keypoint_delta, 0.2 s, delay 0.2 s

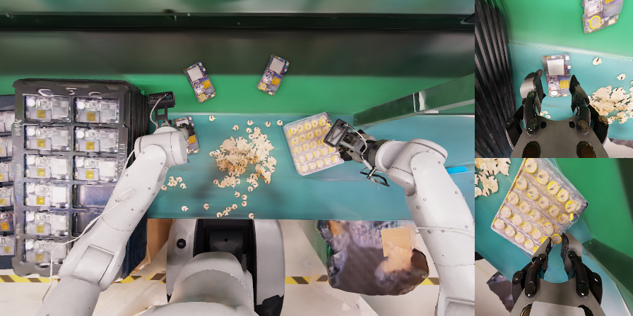R 299 762 37, -34 90 26, 54 -4 84, 18. L -189 791 79, -6 95 30, 99 2 15, 49. Camera 854, -1 100 -2, 100 1 0

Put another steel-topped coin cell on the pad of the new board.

R475498496509499516498500494 L495489495508497508498499510
